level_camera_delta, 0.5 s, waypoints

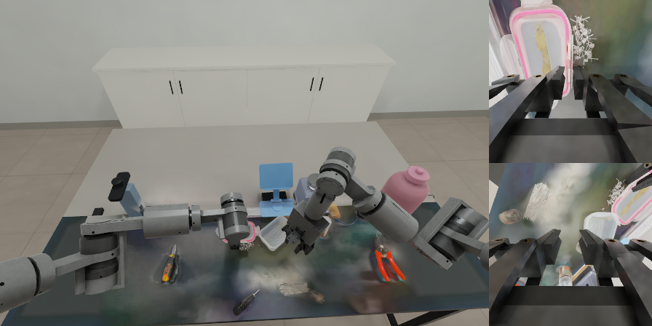R 158 724 339, -7 99 8, -64 -11 76, 28. L -38 829 403, -1 99 17, 5 17 -98, 13. Base. Camera 849, 0 71 70, 100 0 0

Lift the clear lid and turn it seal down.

R500500500500500500502 L498492499500500500487 B500500500
